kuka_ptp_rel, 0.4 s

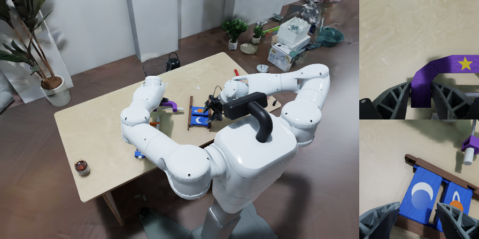R joints -11 -30 -16 -107 37 28 25, 413 -128 72, 27 43 -87, 96 -15 22, 47. L joints 11 -71 13 -54 -104 46 17, 616 88 58, 39 -11 -92, -41 -91 -6, 24. Camera -277 364 1099, 56 -27 -78, -43 -90 0

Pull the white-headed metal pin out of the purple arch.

R: PTP_REL {A1 5.51, A2 0.68, A3 -3.40, A4 -4.81, A5 -22.25, A6 -9.80, A7 8.24}
R: GRIP(46.6)
L: PTP_REL {A1 -4.15, A2 5.21, A3 2.17, A4 -14.72, A5 -7.02, A6 -2.12, A7 12.53}
L: GRIP(0.0)
